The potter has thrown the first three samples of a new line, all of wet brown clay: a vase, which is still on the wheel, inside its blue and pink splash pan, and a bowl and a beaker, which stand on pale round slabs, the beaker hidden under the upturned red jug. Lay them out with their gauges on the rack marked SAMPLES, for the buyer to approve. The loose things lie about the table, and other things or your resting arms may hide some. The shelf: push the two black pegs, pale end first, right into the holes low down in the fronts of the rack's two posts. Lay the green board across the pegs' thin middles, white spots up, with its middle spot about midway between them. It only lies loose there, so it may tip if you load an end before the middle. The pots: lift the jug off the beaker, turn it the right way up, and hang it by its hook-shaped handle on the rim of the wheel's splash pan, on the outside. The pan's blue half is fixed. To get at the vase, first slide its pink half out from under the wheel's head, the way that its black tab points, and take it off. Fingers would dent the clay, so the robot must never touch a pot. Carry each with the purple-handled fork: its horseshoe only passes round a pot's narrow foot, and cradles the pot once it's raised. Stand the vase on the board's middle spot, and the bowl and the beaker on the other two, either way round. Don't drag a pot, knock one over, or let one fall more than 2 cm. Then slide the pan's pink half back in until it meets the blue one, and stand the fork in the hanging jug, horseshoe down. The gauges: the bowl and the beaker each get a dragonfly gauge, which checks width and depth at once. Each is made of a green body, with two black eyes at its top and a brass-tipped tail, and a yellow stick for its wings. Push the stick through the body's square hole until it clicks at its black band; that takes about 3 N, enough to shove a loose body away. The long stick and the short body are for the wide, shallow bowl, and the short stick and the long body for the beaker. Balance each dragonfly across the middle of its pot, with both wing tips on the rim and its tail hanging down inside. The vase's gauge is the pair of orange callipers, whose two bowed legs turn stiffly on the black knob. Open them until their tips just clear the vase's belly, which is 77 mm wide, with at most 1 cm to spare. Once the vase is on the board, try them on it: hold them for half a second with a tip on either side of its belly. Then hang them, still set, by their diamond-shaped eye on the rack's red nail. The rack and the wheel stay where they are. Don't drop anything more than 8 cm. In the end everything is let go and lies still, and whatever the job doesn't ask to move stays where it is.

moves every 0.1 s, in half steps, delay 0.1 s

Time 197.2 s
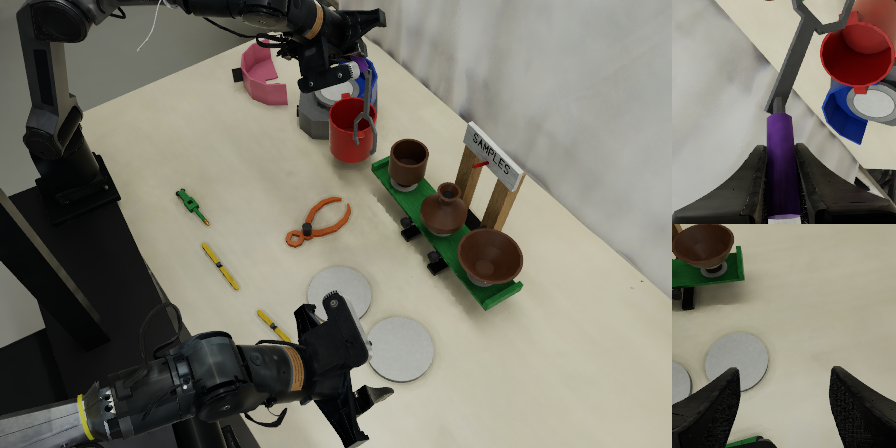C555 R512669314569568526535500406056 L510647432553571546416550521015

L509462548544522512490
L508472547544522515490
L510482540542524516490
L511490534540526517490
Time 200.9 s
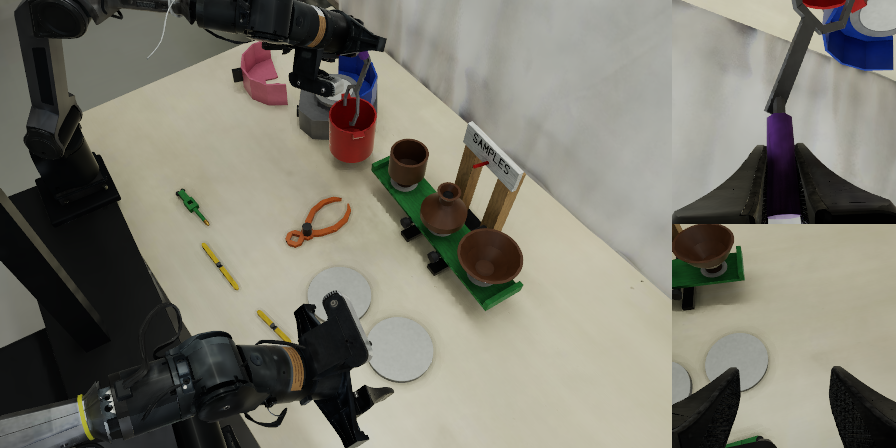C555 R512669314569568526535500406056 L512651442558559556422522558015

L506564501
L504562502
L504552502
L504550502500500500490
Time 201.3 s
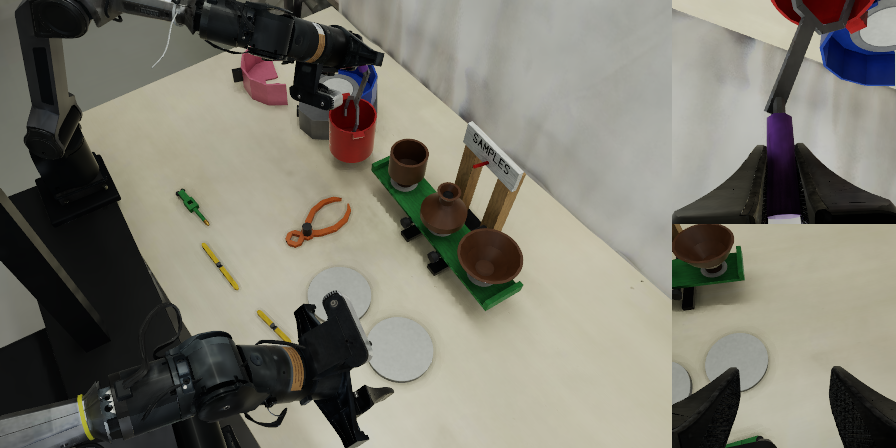C555 R512669314569568526535500406056 L512658443558559556422522558015

L504546502
L504546499
L504536499
L503534500
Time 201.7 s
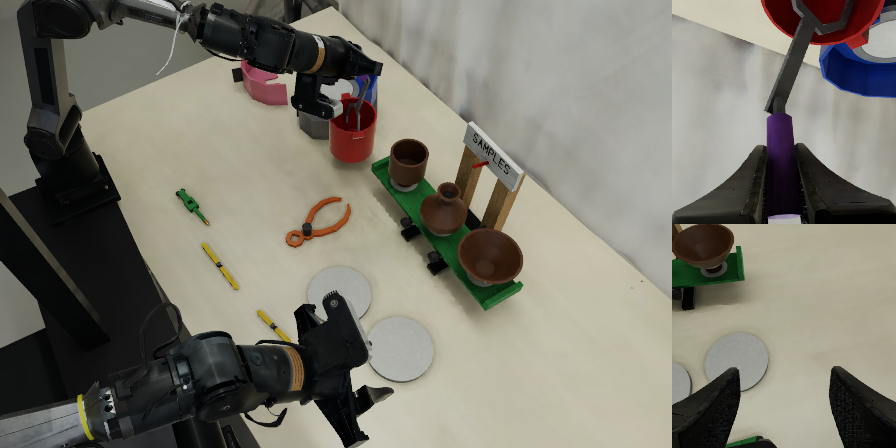C555 R512669314569568526535500406056 L512662443559558556422524558015

L502534499
L502536499
L503540500
L501540502
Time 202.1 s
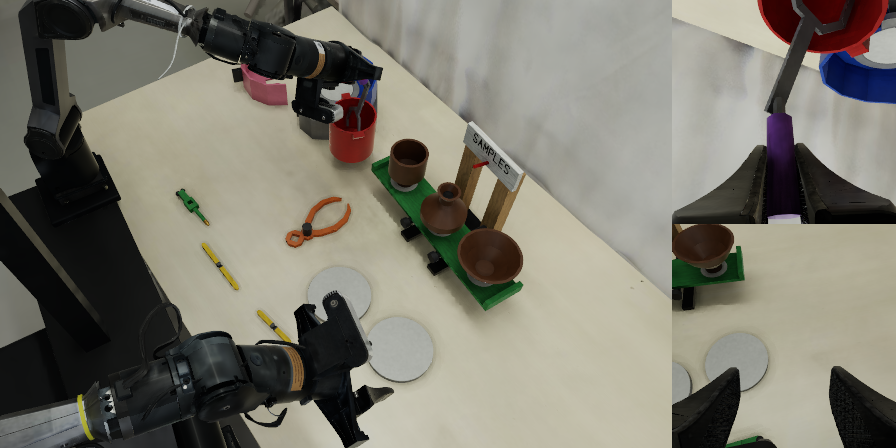C555 R512669314569568526535500406056 L512665443559558556422524558015

L500534500
L500526500
L502522499
L502520499
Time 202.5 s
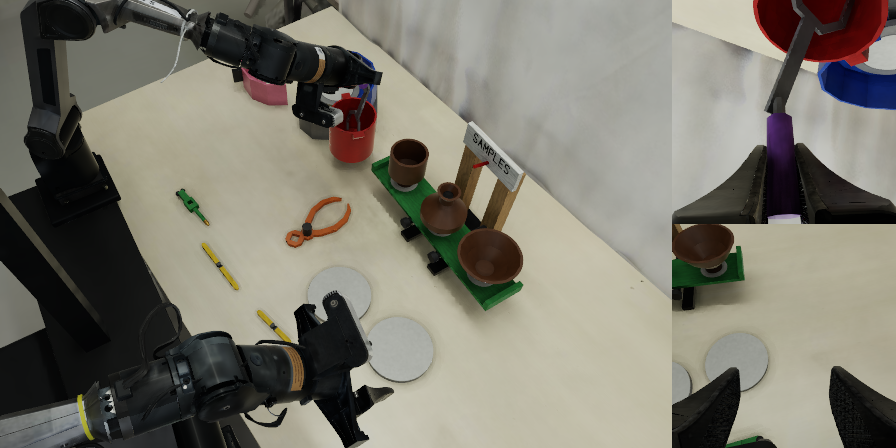C555 R512669314569568526535500406056 L512667444559558556422524558015

L502520499
L502520499
L502520499
L500520500
L500516500
L500510500
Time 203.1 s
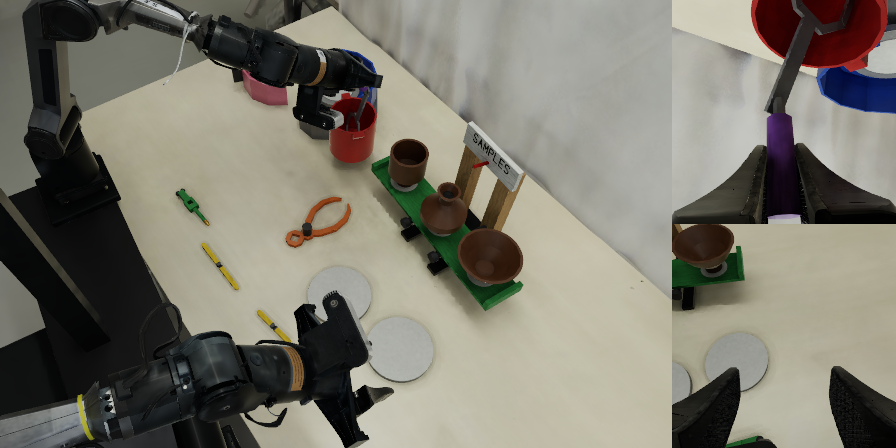C555 R512669314569568526535500406056 L513668443559559556422523558015

L500506500
L500506500
L500506500
L500506500
L499506498
L500504500
hold
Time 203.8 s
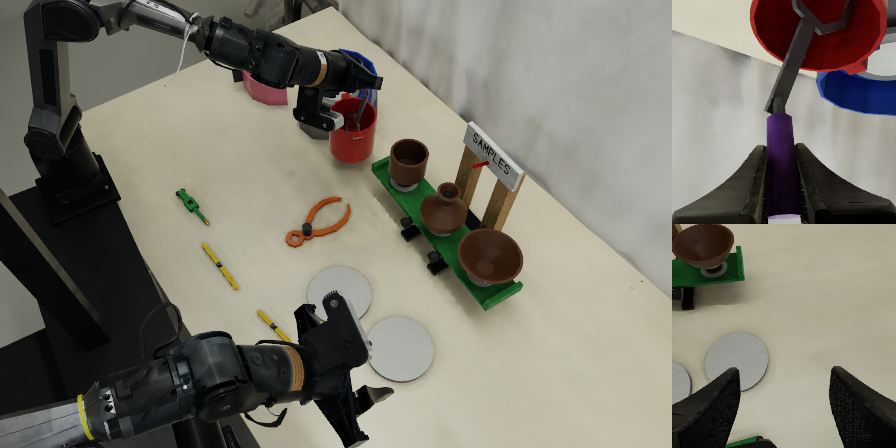C555 R512669314569568526535500406056 L513669443559559556422522558015

hold
L499502498500500500525
L497502500500500500525
L499502498500500500518
hold
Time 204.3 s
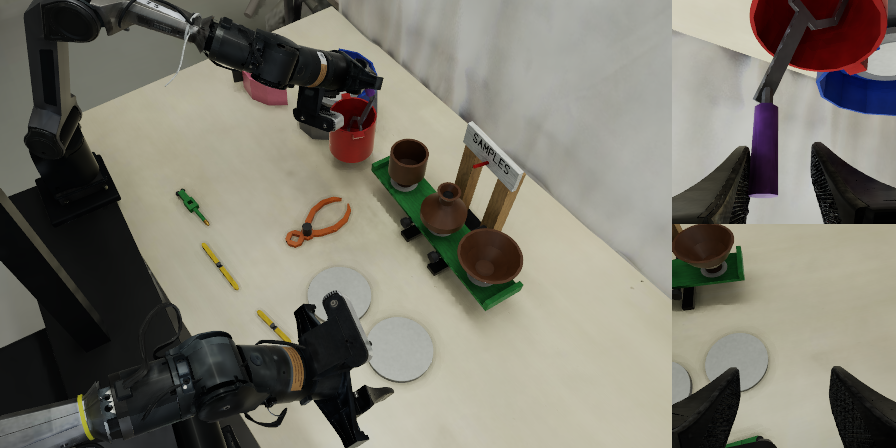C555 R512669314569568526535500406056 L513669444559559556422523558038

hold
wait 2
L477488483498498501510
L456476468497498502510
L460474470498498501505
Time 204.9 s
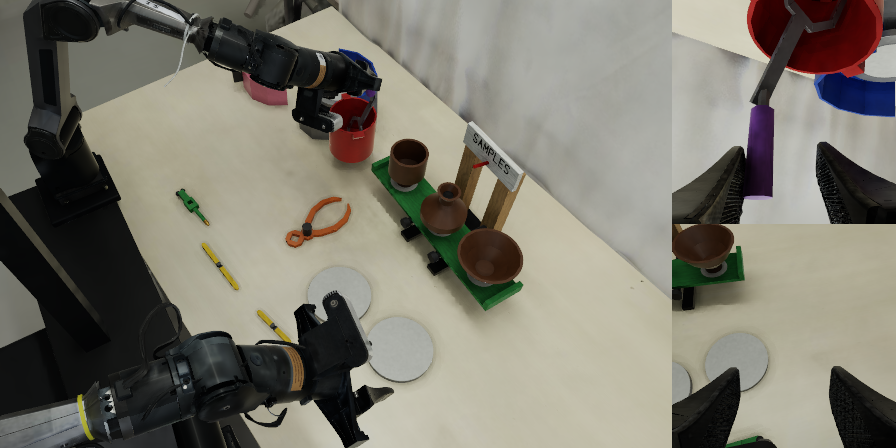C555 R512669314569568526535500406056 L511669443558559556422522558046

L447476493488484501509
L429484516480472500509
L440490518481476502505
L448506534478472501500
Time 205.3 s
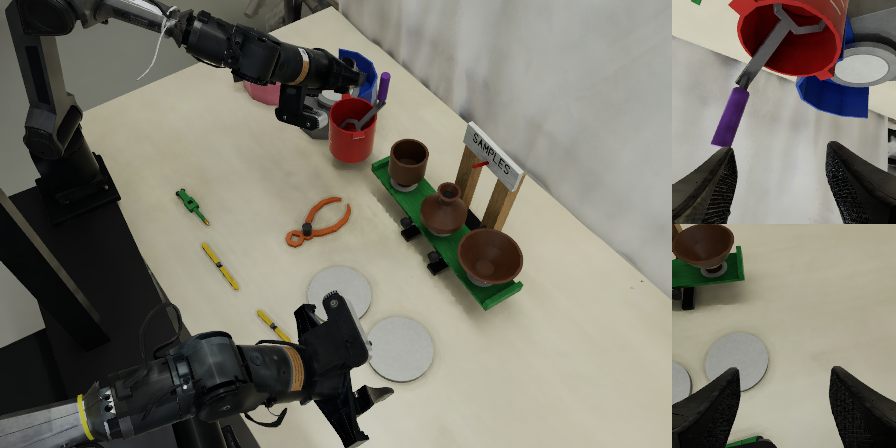C555 R512669314569568526535500406056 L504666441554563556418524552057

L453522551473468501500
L463522543480472500500
L463524543476470498500
L462526546472468496500
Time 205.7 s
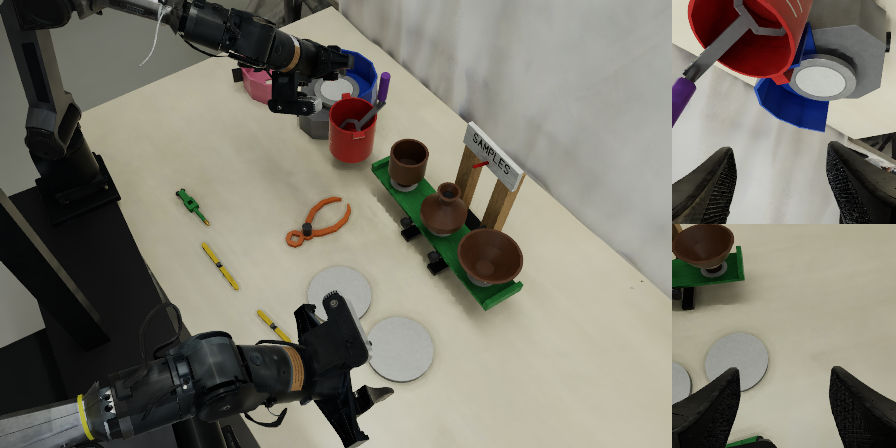C555 R512669314569568526535500406056 L497669448545569557411529535057

L453530551469462496500
L448532557468460494500
L449530551468458494495
L451528547467458493495
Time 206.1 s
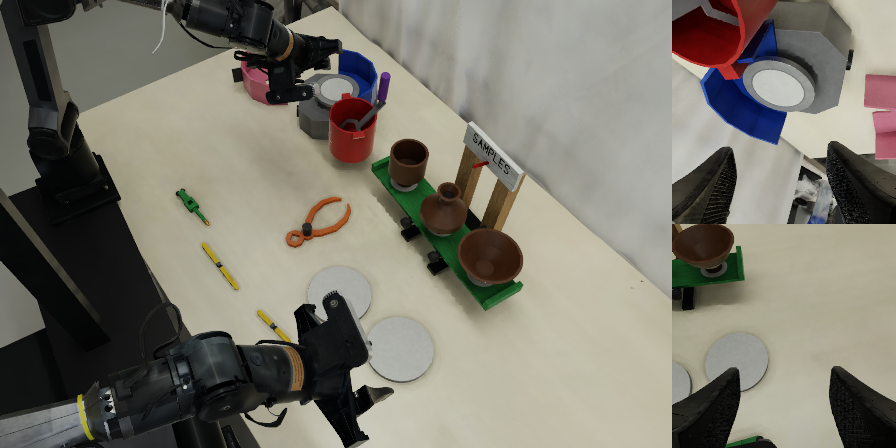C555 R512669314569568526535500406056 L489675458533577554406533511056

L451526542468458491500
L450526540468458491500
L452524536470458490500
L453522533470456487500
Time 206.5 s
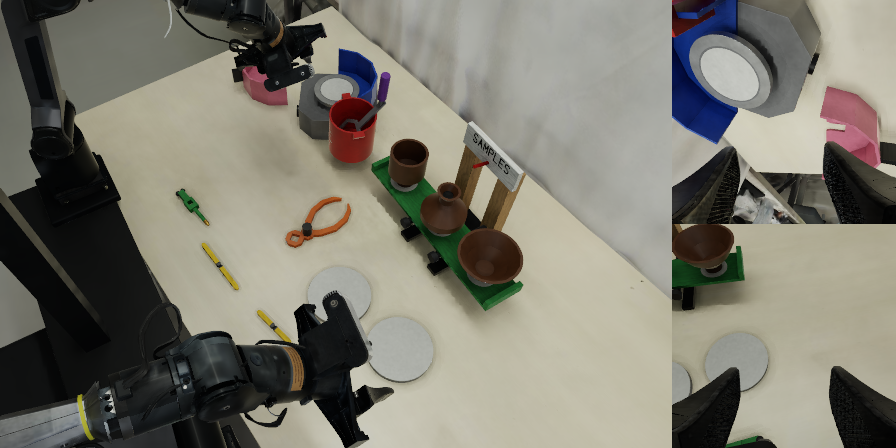C555 R512669314569568526535500406056 L481681466523585548408534483053

L455520529470456487495
L456518528472456486495
L457516525472456486500
L458514524474456485500
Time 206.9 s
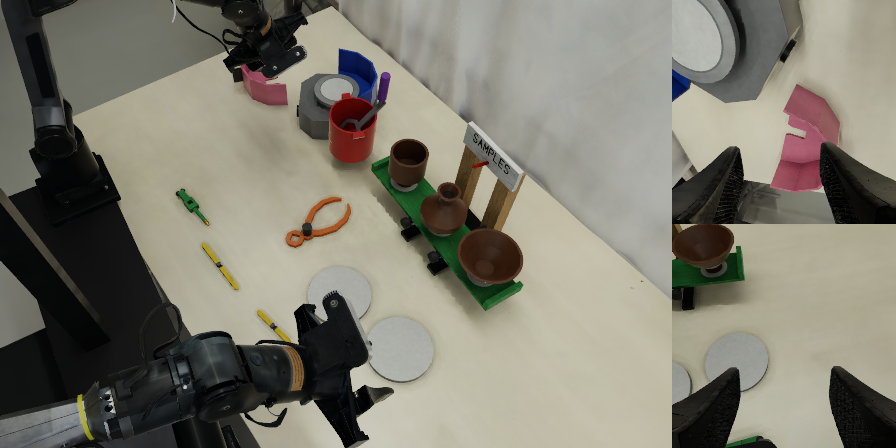C555 R512669314569568526535500406056 L472686472516590540417534456049

L460512523474456485500
L461510522474456485500
L462510519474456482500
L463508518474454482500
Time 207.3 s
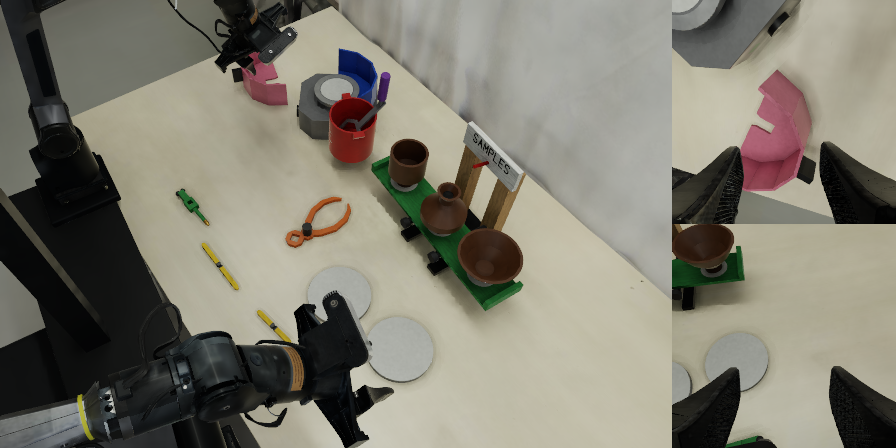C555 R512669314569568526535500406056 L465689477512594531433530432049

L468506517477454483494
L468504517477454483494
L469504516478454481500
L469502516478454481500
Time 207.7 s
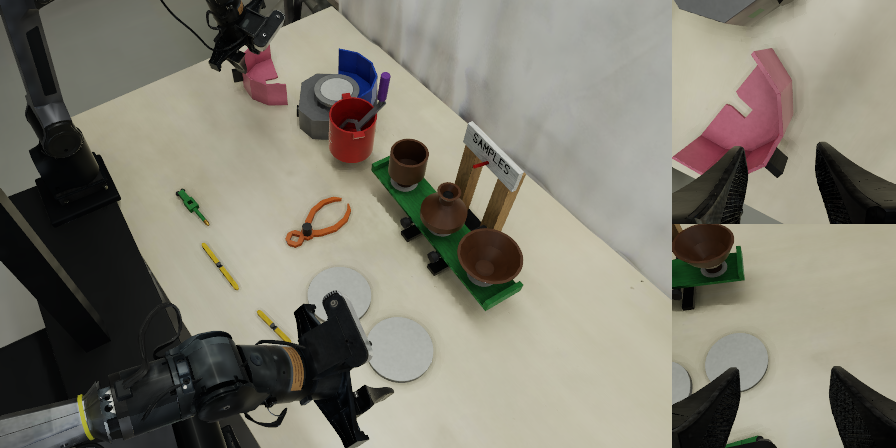C555 R512669314569568526535500406056 L458691481512597522455525414043

L472500516480454480500
L473500518480454480500
L476498518481454479500
L476496518481454479500
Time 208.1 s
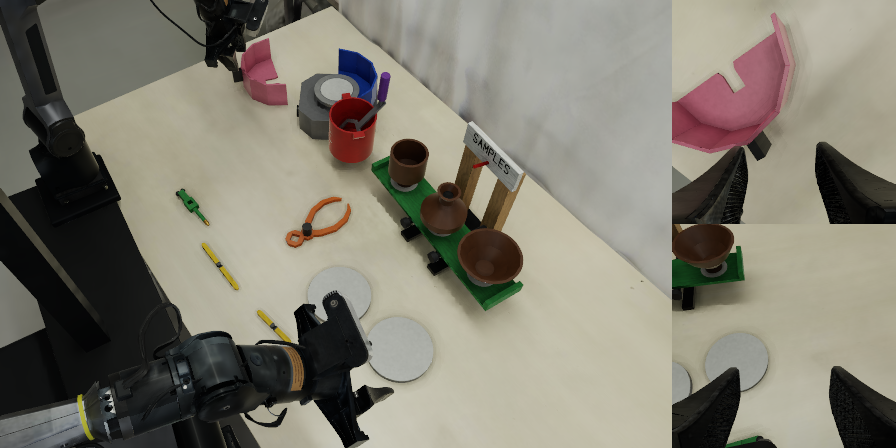C555 R512669314569568526535500406056 L452693484515598514480517403043

L476494518481454479494
L476494518481454479494
L479498521484456479500
L484500522488462481500
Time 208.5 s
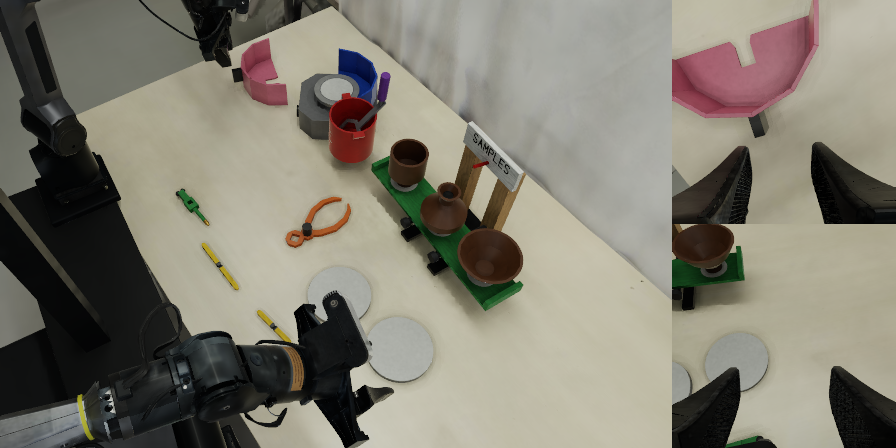C555 R512669314569568526535500406056 L446694488520598509507508401038

L490500520491470484500
L501504514493480488500
L507508510496486491500
L508514507497490492500
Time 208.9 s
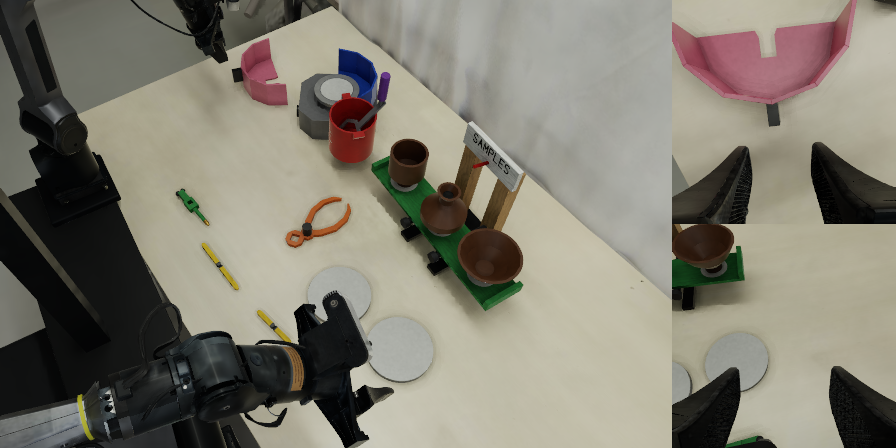C555 R512669314569568526535500406056 L444694491525596508522503402038

L509518506496492495500
L509518506496494495500
L508516504496494495500
L507510502499496496500
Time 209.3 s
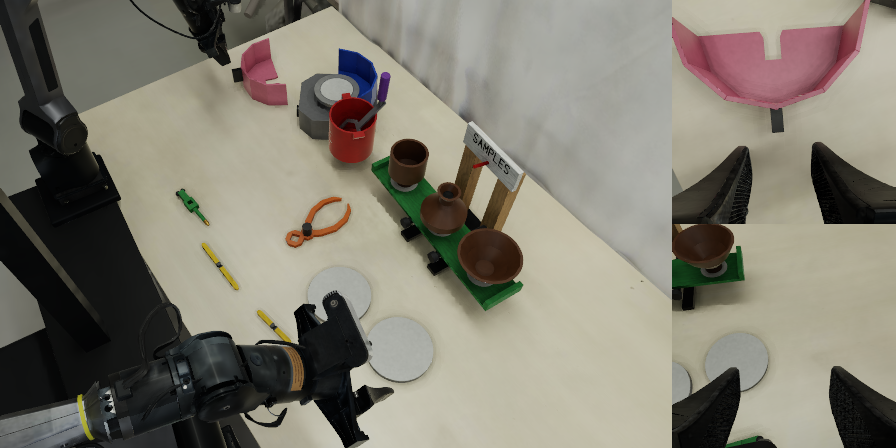C555 R512669314569568526535500406056 L445697492527596508525501403038

L506504501
L504502499
L504502499
L504502499
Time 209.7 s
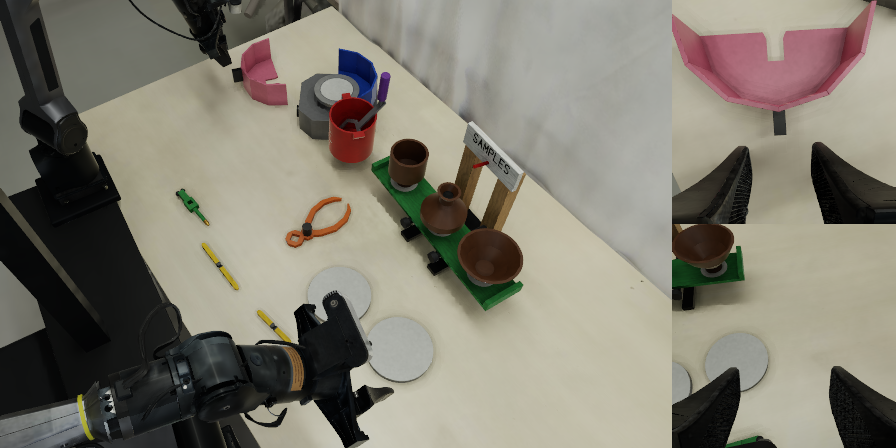C555 R512669314569568526535500406056 L445698493527596509526501404038

L504500499
L504500499
L504500499
L504500499
L504500499
L504500499
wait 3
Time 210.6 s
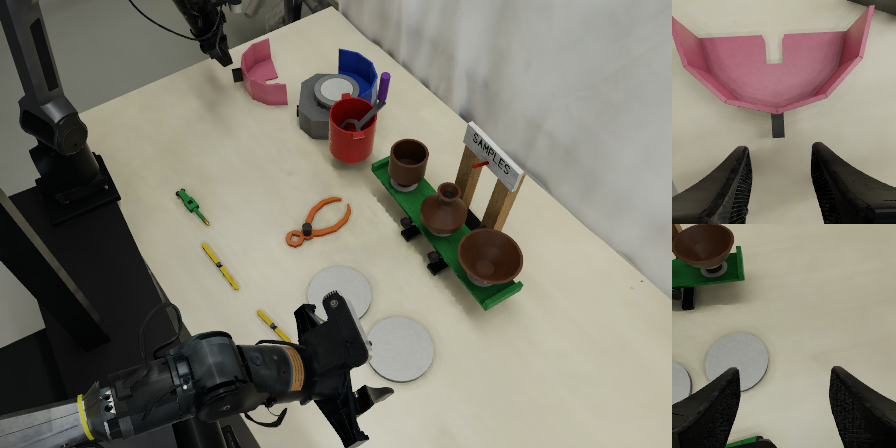C555 R512669314569568526535500406056 L445698492528596508527501404038

hold
L508522501
L514538502
L514538499
L514534499
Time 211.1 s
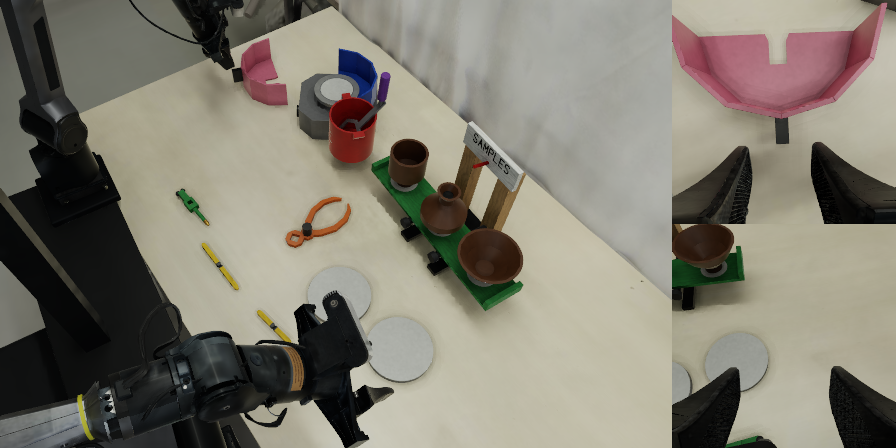C555 R512669314569568526535500406056 L446701493528596509528501404038

L513530500
L513528500
L510524500
L509520498
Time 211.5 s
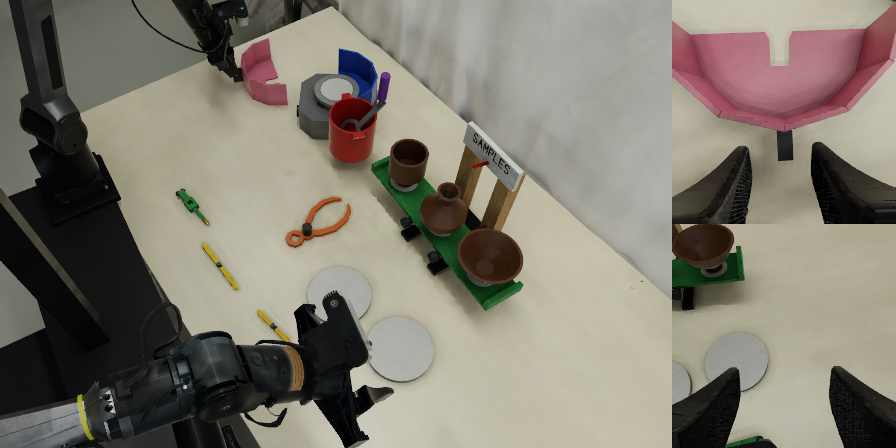C555 R512669314569568526535500406056 L447707494528596509528501404038

L508516497
L508514497
L509516496
L509516496
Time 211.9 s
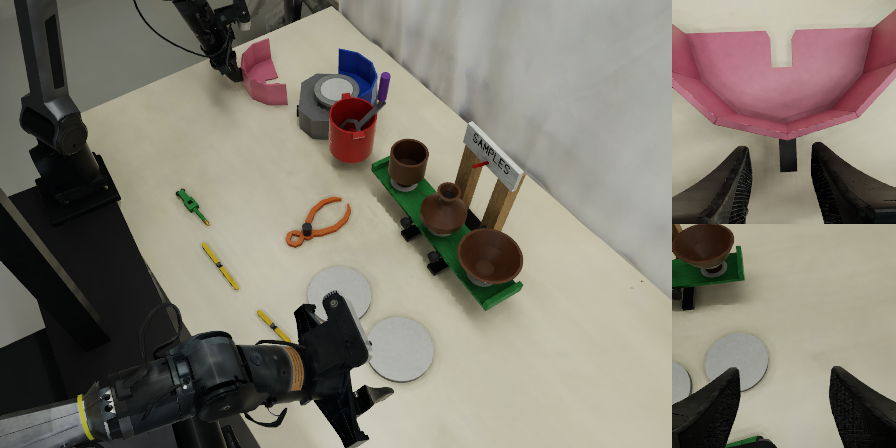C555 R512669314569568526535500406056 L448709495528596509528501404038

L508510494
L506504495
L505502494
L504502495
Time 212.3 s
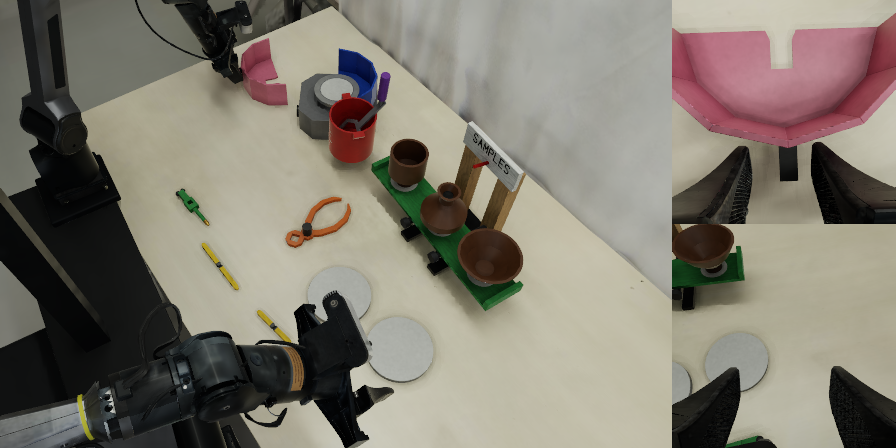C555 R512669314569568526535500406056 L449711495528596509528501404038

L504500495
L504500495
L504500495499502498462
L504500495499502498462
L504500495499502498478
L502502496500500500490
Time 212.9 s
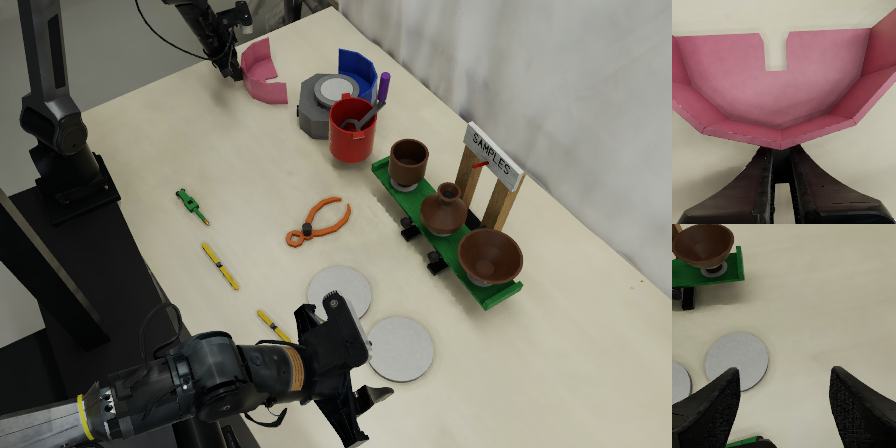C555 R512669314569568526535500406056 L449711495529595509528500404010

L501502494500500500491
L499500496500500500491
L500500497
L499502496
L499502496
L499500496
L499502496
L499502496
L499500496
L499500496
L499502496
L499502496
L499500496
L499500496
L499500496
L494476495500500503490
L488452494
L483424465501510504490
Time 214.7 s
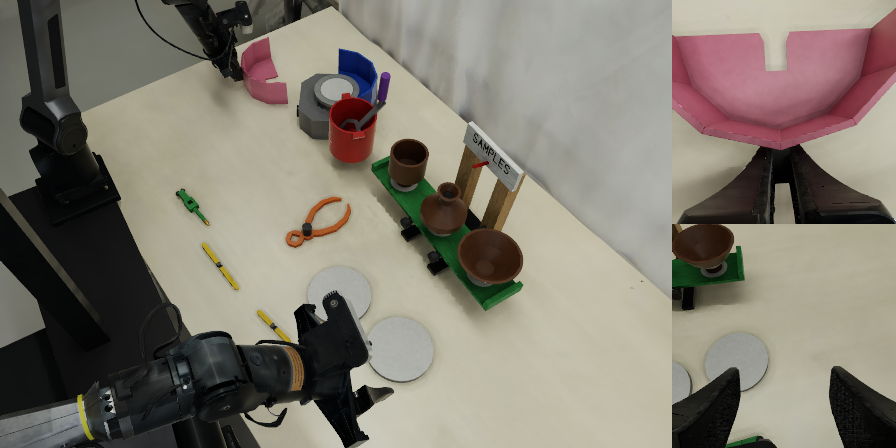C555 R512669314569568526535500406056 L449710494529595509528500404010

L485402441502524503490
L492406423502534503490
L499420413500544503490
L526450422496544505490
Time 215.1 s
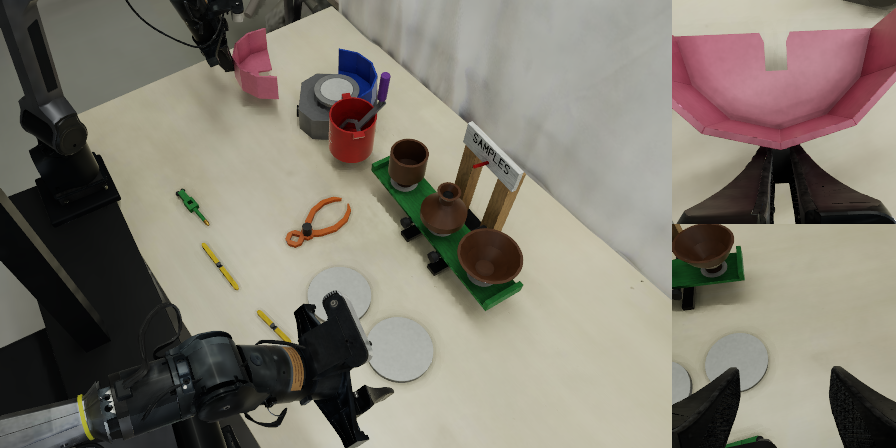C555 R512669314569568526535500406056 L447697486528596505517501401010

L547470437496538505490
L553480457500528503490
L554486479502518499490
L550494493502510499490
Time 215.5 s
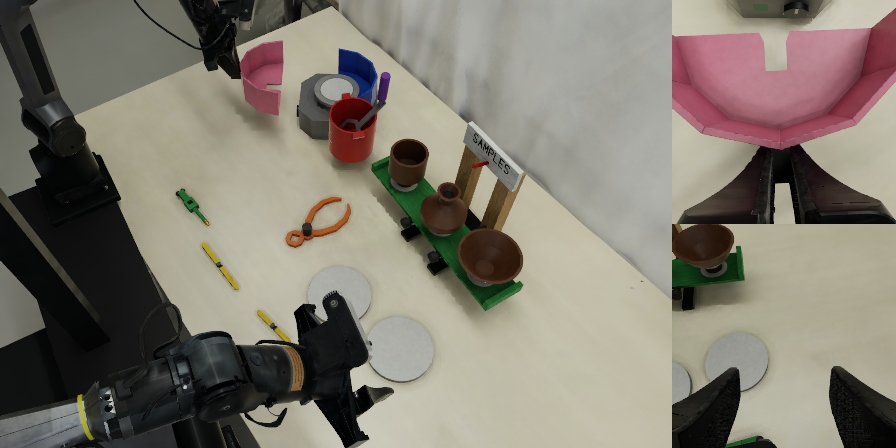C555 R512669314569568526535500406056 L453693475527596498497499400010

L544496499502506499490
L540496500
L528494501
L524494502
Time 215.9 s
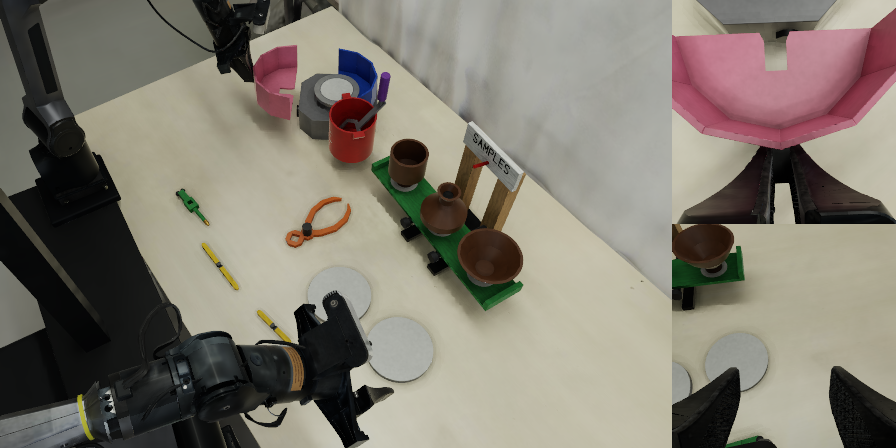C555 R512669314569568526535500406056 L459694474527596496493498400010

L521494504
L524494505
L525494506
L526496505
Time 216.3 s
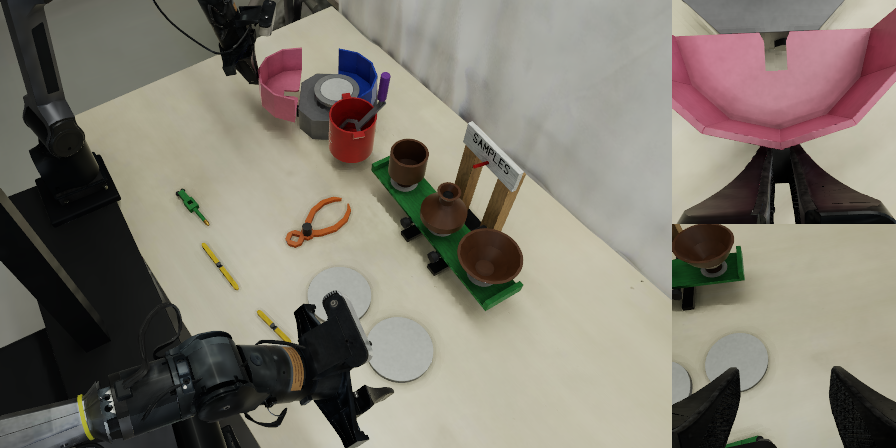C555 R512669314569568526535500406056 L461695474526596496493497400010

L525494506
L519494506
L514492505
L511492504
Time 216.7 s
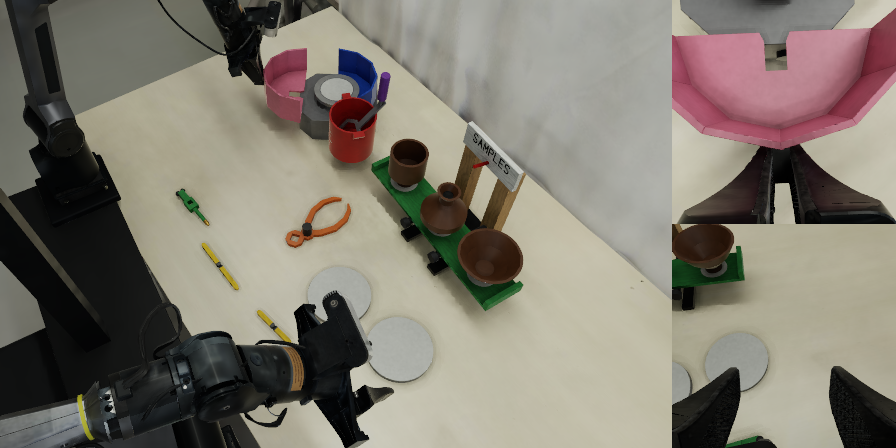C555 R512669314569568526535500406056 L463696474526596496493498400010

L508492504
L508492504
L508492504
L508492504
L508492504
L508492504
L508492504
L505494504
L503496500
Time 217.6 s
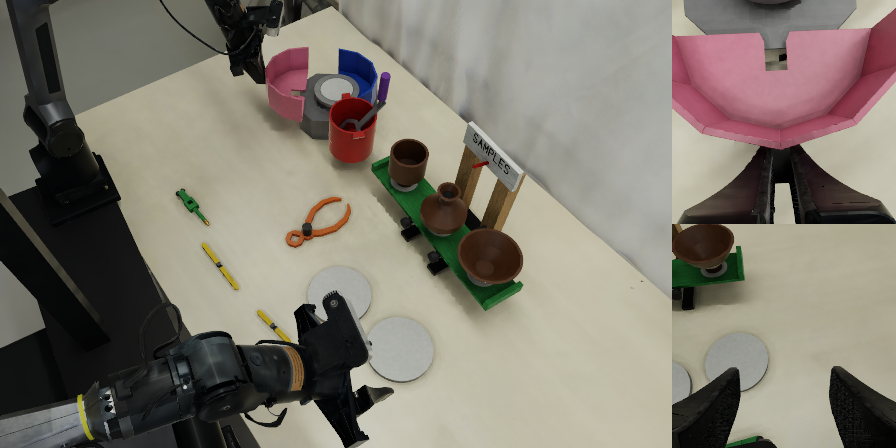C555 R512669314569568526535500406056 L464695475527596497493499400010

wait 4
L508500501
L514502499
L520504500
L520506500
L520506500
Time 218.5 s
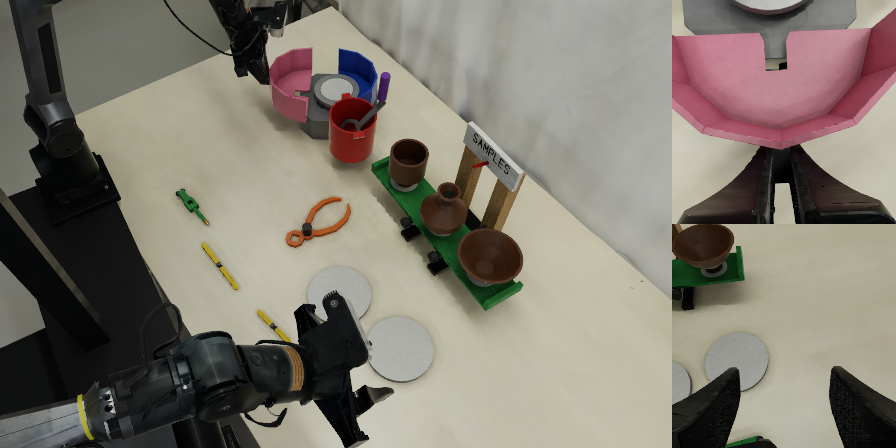C555 R512669314569568526535500406056 L467696474527596497493499400010

L520504497500500503490
L520504497
L521504494
L521504494497500502490
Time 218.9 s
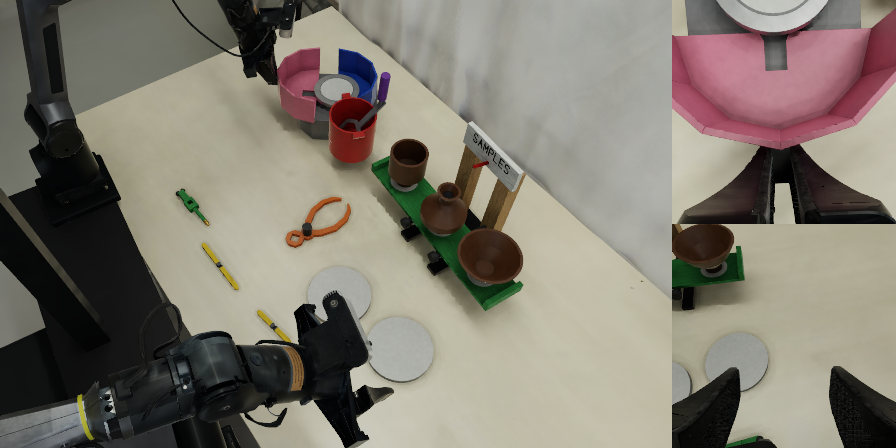C555 R512669314569568526535500406056 L471696475527596498493500400010

L521504494497500500490
L522504496
L522504496499500498490
L522504496
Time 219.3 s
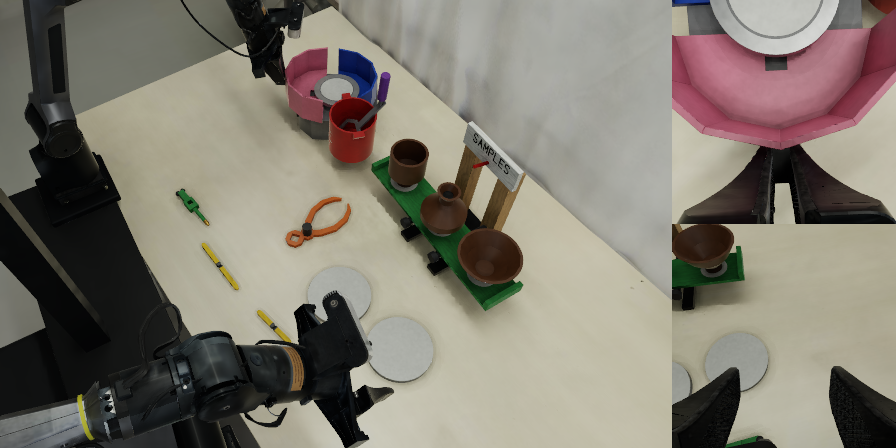C555 R512669314569568526535500406056 L475696475527596498493500400010

L519504496498500497490
L518502497
L519502498
L519502498
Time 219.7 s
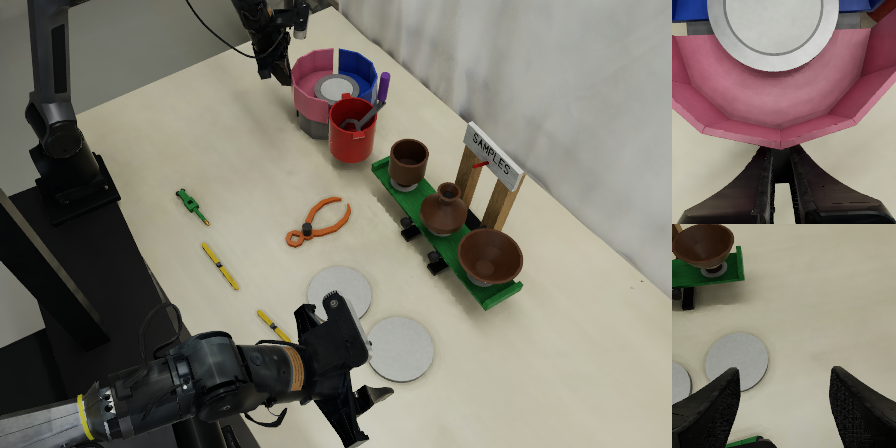C555 R512669314569568526535500406056 L477696474528596498492500400010

L518502497
L510500497
L506500498
hold
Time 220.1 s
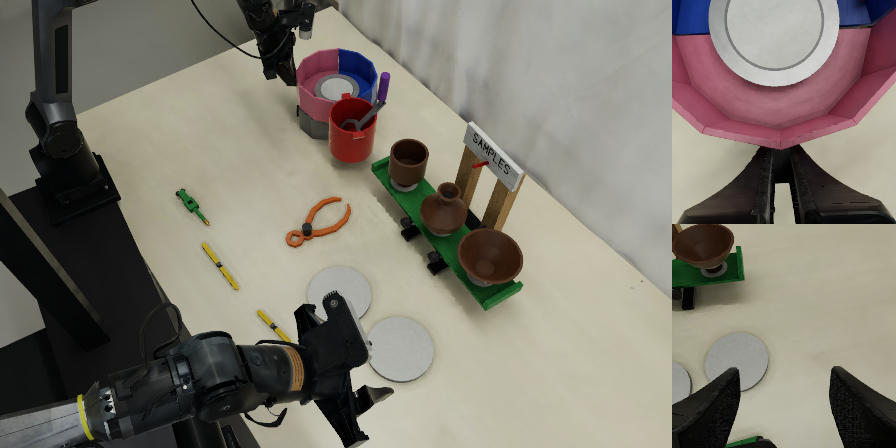C555 R512669314569568526535500406056 L480696474528596498493500400010

hold
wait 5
L504502499
L506502501
L504502499
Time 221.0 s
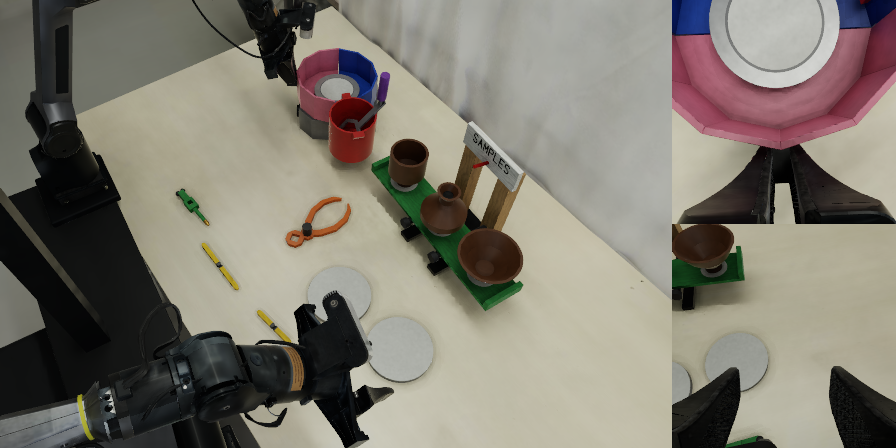C555 R512669314569568526535500406056 L480696474528596497493499400010

hold
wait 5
L502502499500500500524
L502502499500500500524
L502500499500500500517
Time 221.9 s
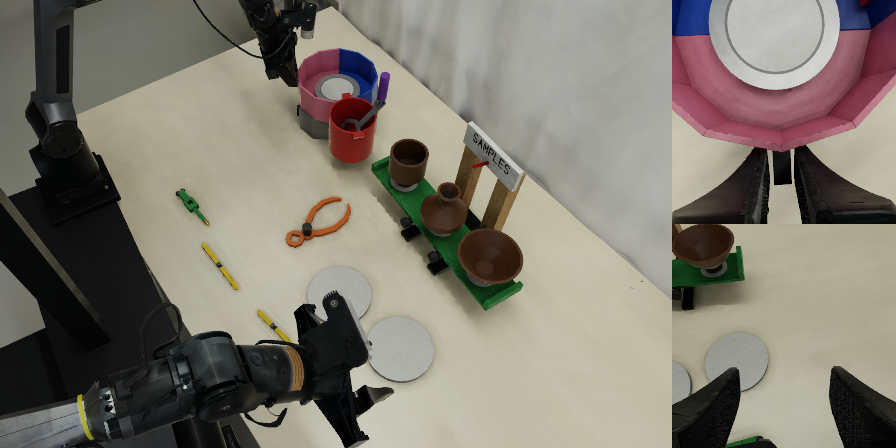C555 R512669314569568526535500406056 L481697474528596497493499400024

L496498501
L497496502
L497496502
L496496501
L490470503500500497500
L484444502502500496500
L475420471500492497500
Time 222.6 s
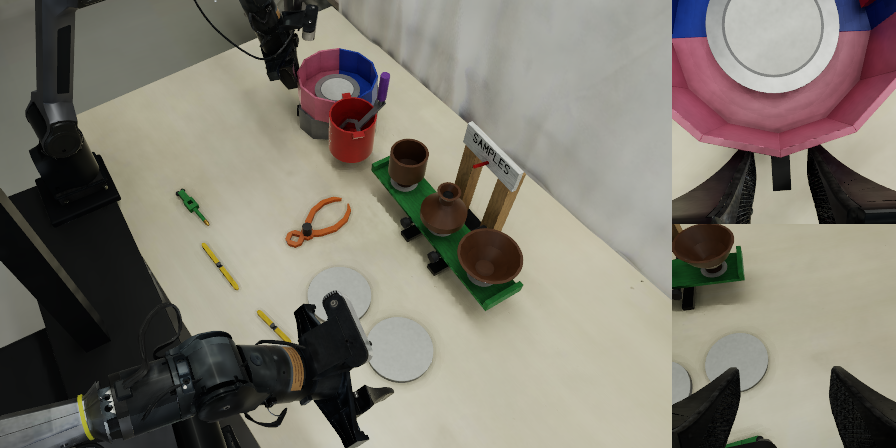C555 R512669314569568526535500406056 L481697474529596497493499400033

L467404440500484500500
L480430420500476503493
L489464413499474506493
L498488414499472506500
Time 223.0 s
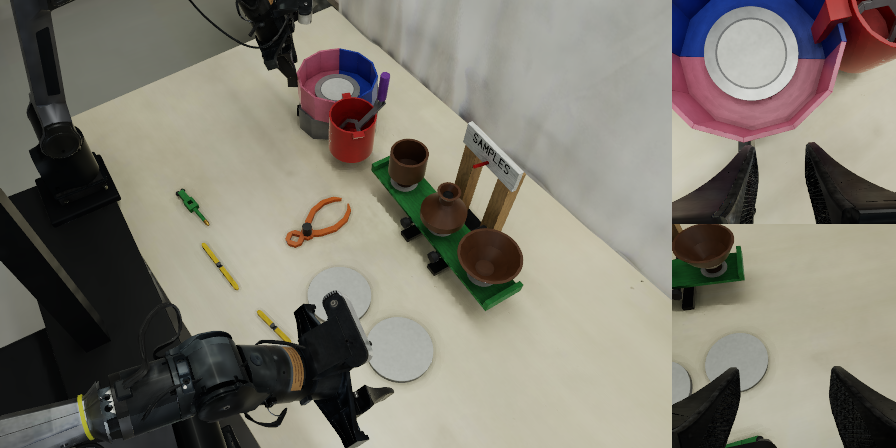C555 R512669314569568526535500406056 L481683464532595500501500400028

L493496448501480504500
L497502452501478504494
L500508447502476506494
L502512433500472507500
